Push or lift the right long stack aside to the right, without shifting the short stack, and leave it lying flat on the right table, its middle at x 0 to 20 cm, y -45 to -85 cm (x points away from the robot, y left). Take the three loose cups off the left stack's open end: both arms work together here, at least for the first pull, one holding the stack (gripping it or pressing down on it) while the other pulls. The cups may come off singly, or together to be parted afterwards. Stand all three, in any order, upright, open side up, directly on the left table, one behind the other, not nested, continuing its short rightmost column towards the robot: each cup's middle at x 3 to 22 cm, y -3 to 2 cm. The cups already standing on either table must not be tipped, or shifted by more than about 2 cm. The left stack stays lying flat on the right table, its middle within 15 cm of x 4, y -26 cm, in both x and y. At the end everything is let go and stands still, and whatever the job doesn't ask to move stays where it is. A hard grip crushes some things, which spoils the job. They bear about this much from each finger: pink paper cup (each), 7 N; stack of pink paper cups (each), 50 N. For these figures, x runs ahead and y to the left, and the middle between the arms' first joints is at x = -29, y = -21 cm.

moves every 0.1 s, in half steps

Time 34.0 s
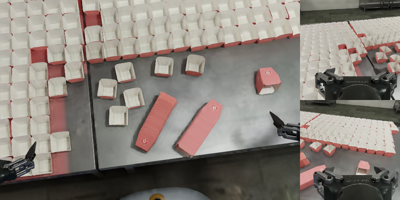C572 R587712319470556577592497538102e595669173 L419710299517556581598496483102e433661149

R488508499496500498476
R474514497492500497476
R450520496488498497483e531490510
R438528495485498494495e542494519
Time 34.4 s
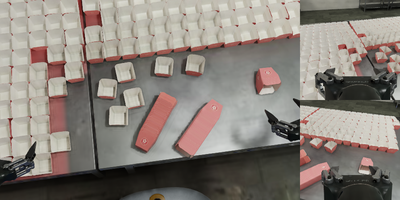C572 R584715319472561574593497537079e598669174 L419710299517556581598496483102e433661149

R429532490481498494500
R428530492483498494500
R426542480477494489500e687402624
R424542477479492492500e646434649
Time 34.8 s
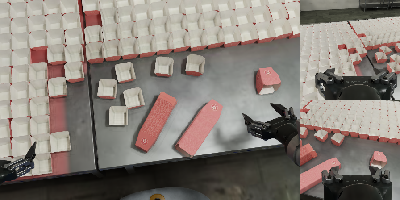C572 R571721318476572566593499536079e627656189 L419710299517556581598496483102e433661149

R427538484481492492500
R431534490481494492500
R432528494483496494500e542514658
R440526497485496492500
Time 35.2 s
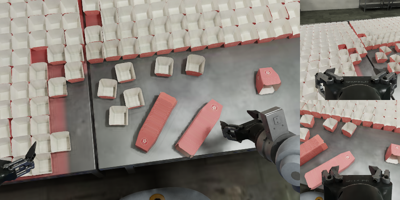C572 R556730314479583552593499538079e642655223 L419710299517556581598496483102e433661149

R450524498485496492500
R452518501485496494500e492528620
R463514504485498492500e487518613
R469512507485498492500
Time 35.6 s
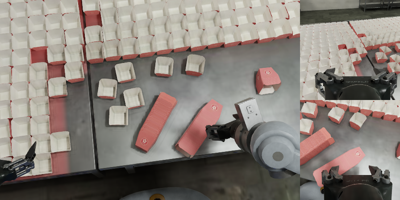C572 R548734312483590540592500539079e640661246 L419710299517556581598496483102e433661149

R471510507485498492500
R475510505485500494500
R477508505485500494500
R479508504485498492500e474506572
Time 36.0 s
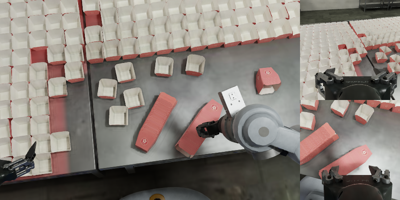C572 R543737311488595528592501539079e635665260 L419710299517556581598496483102e433661149

R485504508493498495500e484494555
R491504509494500497500
R492506501490500497500
R488506503492500497500
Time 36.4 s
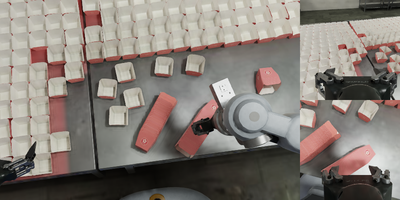C572 R541738312490597522592501539079e631665269 L419710299517556581598496483102e433661149

R490504503494500497500e489482547
R490506499492500497500e492472553
R495504506493500495500
R496502504494538497500
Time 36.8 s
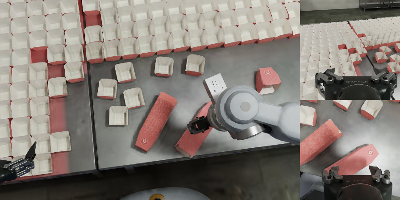C572 R539739311493598517594501533079e629662277 L419710299517556581598496483102e433661149

R498500504498576498500e477492546
R496502498500586500500e480456572
R504500504502584498500
R504498504502582498500
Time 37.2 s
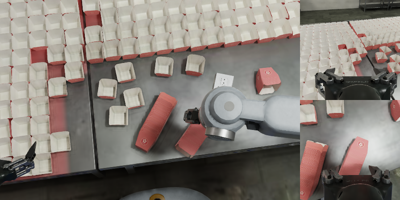C572 R538739310504598517595501470079e624657288 L419710299517556581598496483102e433661149

R502498504500584498500e466448571
R501498506500546498500e479466544
R501498510502510498500
hold
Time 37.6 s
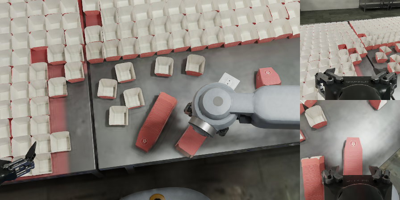C572 R538739310510598515583500444079e620652296 L419710299517556581598496483102e433661149

hold
hold
R498516500500502500500
R496532500500506500500
R498548496
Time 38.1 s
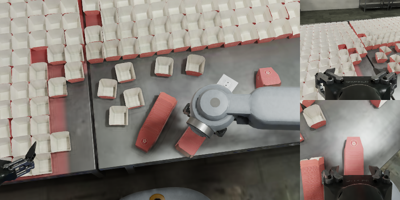C572 R537743311510598515582501443079e619653296 L419710299517556581598496483102e433661149

R499554494e491502507
R501546494e493494511
R504532500
R502522502
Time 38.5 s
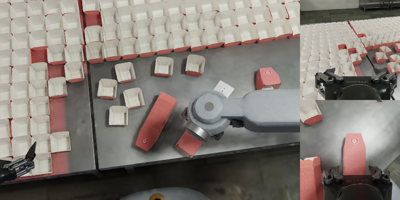C572 R537750310510598515582501442079e618654297 L419710299517556581598496483102e433661149

R500518498
R500510498500500502466
R500504498500500502466e499492506
R502502498500502500477e499490508
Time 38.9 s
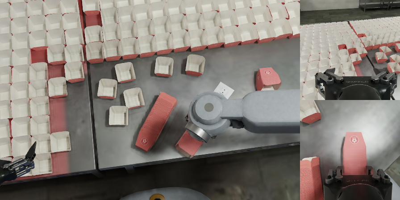C572 R537753310509598515581501442054e618654297 L419710299517556581598496483102e433661149

R502500500500500498492
R500500500500500500492
R500500500500500500492
R500478500
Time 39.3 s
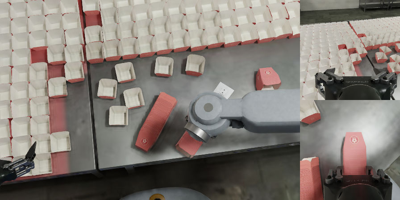C572 R537752310510598514581500442054e617653298 L419710299517556581598496483102e433661149

R500456500
R496442504
R496440504
R498462504
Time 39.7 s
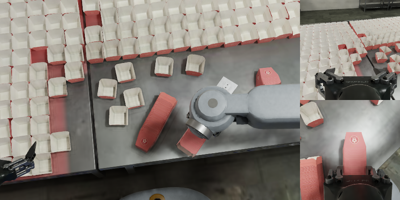C572 R537742310510598514581500442054e618649299 L419710299517556581598496483102e433661149

R497486506e501484506
Re499490506
hold
hold
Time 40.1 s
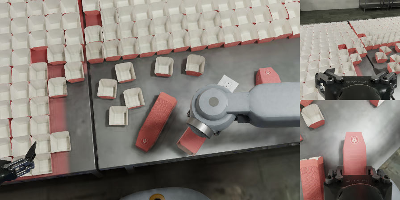C572 R537741310510598515581500442054e619647299 L419710299517556581598496483102e433661149

hold
R509502505502494500490
R521506508500488500490
R545510515500482500490
R556514524500476500490
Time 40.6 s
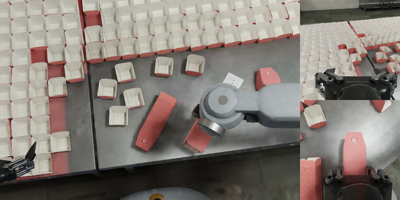C572 R542743312507598516588501452054e624645295 L419710299517556581598496483102e433661149

R564516525500474498490e546460465
R562516525500474498490e542462465
R558514523500474498490
R552512520500474500490
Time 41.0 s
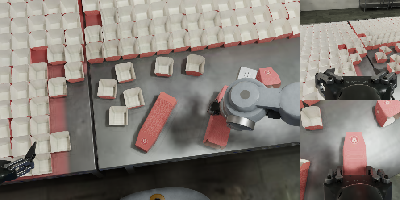C572 R554746317504598517596501471054e632638288 L419710299517556581598496483102e433661149

R544510517500472500490
R542510517500474498490
R535508514500474498490
R531506512500474500490
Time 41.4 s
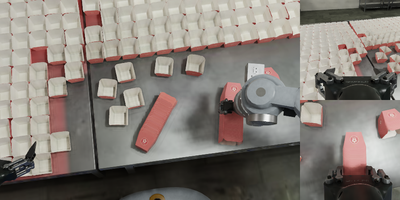C572 R561748321500598518600501492054e637635283 L419710299517556581598496483102e433661149

R527506511500474500490
R525506509500474498490
R521508508500474500490
R519508506500478500490
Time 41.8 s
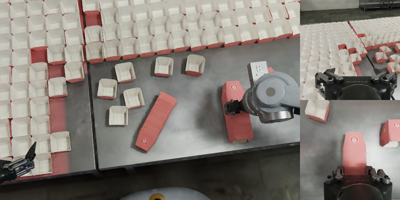C572 R564749322497598518599502511054e639632279 L419710299517556581598496483102e433661149

R516506504500490498490
R506506503
R502510502500498500490
R502512500
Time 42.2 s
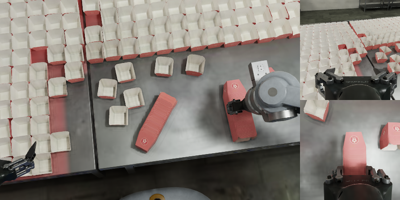C572 R567751324496598518599501516054e639632279 L419710299517556581598496483102e433661149

R502512496
R502510496
R500512498
R500508498
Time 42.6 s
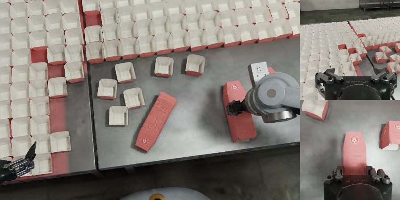C572 R567752324496598518599501516054e639633279 L419710299517556581598496483102e433661149

R500504498
hold
hold
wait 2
R500502498500500500525
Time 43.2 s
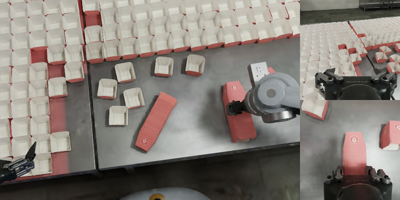C572 R567753324496598518599501516056e639633279 L419710299517556581598496483102e433661149

R500500498500500500525
R500484498500500500519
R500468498500500500505
R500440504
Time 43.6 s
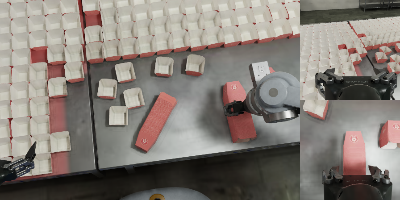C572 R567749322497599517599501516077e640632279 L419710299517556581598496483102e433661149

R497422506
R475438505502504500500
R456464501502508500500
R436484495502508502500
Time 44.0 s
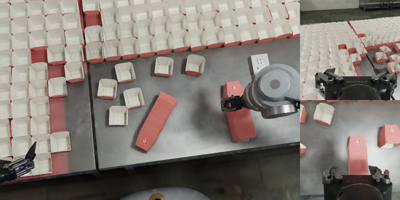C572 R562739322497598517599501511077e639630280 L419710299517556581598496483102e433661149

R430492492502512502500
R427498488500512500500
R427500488500512500500
R427500490500512500500
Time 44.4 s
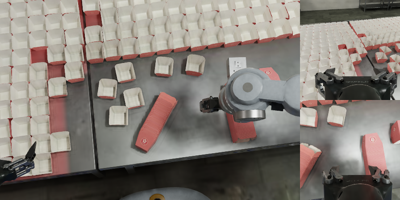C572 R547739320499598518600501500077e630635292 L419710299517556581598496483102e433661149

R429500490500512500500
R428498492500512500500
R429500490500512500500
R428500492500512502500
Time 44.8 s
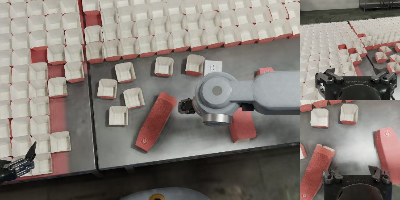C572 R535738318501598518600501492077e619640302 L419710299517556581598496483102e433661149

R431500490500512502500
R434500493500514500500
R439500491500514500500e433508543
R446500494500512500500e439498537
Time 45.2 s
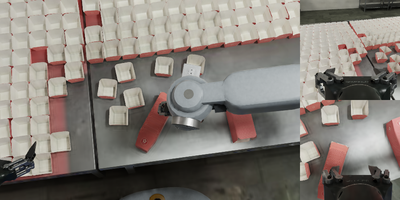C572 R520739316502598517598501480077e605644310 L419710299517556581598496483102e433661149

R456498497502512500500
R464498498500514500500
R466500496500514500500
R470500499500514500500e460496520
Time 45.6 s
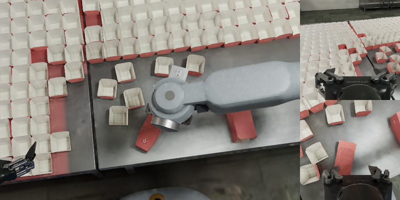C572 R512739315504598517595501470077e596645314 L419710299517556581598496483102e433661149

R474500497500512500500e464492518
R477498503502512498500
R480498498500512498500
R486498498500508500500
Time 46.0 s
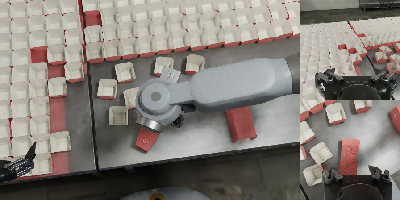C572 R507739314506598517593501462077e590645317 L419710299517556581598496483102e433661149

R490500499500508500500
R490500499500508500500
R486500498500508500500
R490500499500506500500
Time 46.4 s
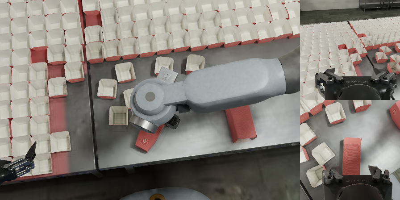C572 R505739314507598517590501457077e587646317 L419710299517556581598496483102e433661149

R490500497500506500500
R490498497498506500500
R492498497
hold
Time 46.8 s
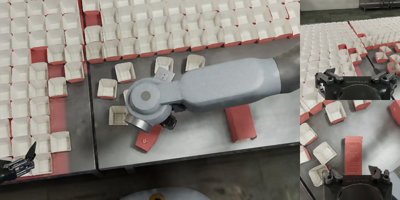C572 R503739314507598516589501455077e586647318 L419710299517556581598496483102e433661149

hold
hold
R500516500500502500500
R498532498
R500548498500502500500 L514504504500506500466e468478498
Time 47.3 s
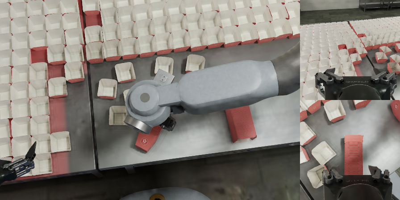C572 R503743314507598516589501454077e585649317 L420710299517555581598496482097e431661150

R500554498 L527510507498512500466e451472503
R502546498 L547522507496522502475
R502534498 L561526511496526502492
R500522500 L567526514496528502500
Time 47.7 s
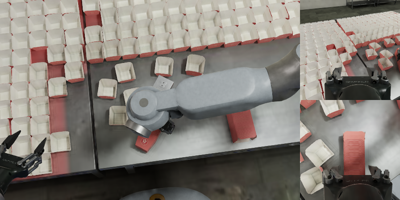C572 R503751313507598516588501453077e584653316 L430714300529558576594496467068e420657153

R500518500e499520492 L567524516496530502500e419488537
R500510500500500500468e501516492 L565524515496530502500e414486545
R502504498500502500468 L565526513496528502500
R506490503500498500477 L565526513496528502500
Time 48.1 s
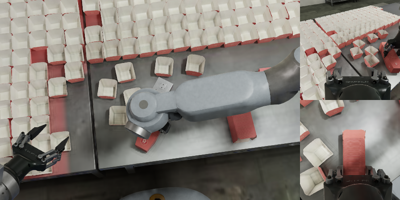C572 R503752313507598516588501453054e585655315 L444718303544560567585496448068e404656162

R508480503500496500492 L565526513496530502500
R527480507502484500492 L563526513496530504500
R547484511502472500491 L563528513498528504500e429494578
R565492511500466500490 L565526513498528502500e432494585
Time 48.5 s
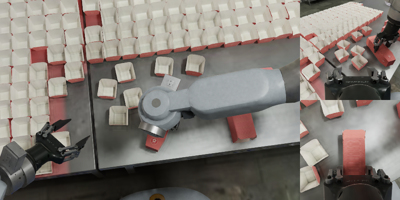C572 R510750314505598517594501467054e592651314 L458723305556562555572497431068e391658177

R565494513500464500490 L565528511496528504500
R567496512502466500490 L563526515498528504500
R567496512502466500490 L563526513498530504500
R555498508500474500490 L563528513498530504500e473522596
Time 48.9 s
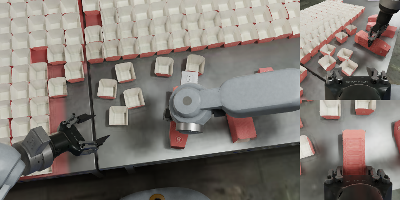C572 R523750316501598517600501491054e606644310 L472728307565564541556497417068e383661195

R539496508500482500490 L561528515498528504500e487530593
R518496504502450500490 L561528515497528506500
R504496502502418500490 L562526517498528504500
R504498498500408498490 L560522517498528504500
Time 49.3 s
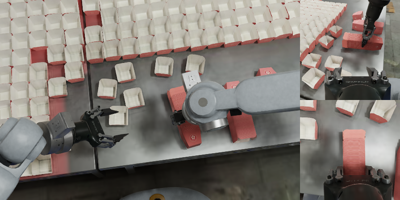C572 R526750317494598517596502527054e612638308 L483733308569567527539497408068e383668211

R506498503500410498490 L553524516498528504500
R506498503500410500490e514464498 L547520513498528504500
R507498505500410500490e492436513 L541520513500528504500
R510498503500412498490 L535516512500524504500
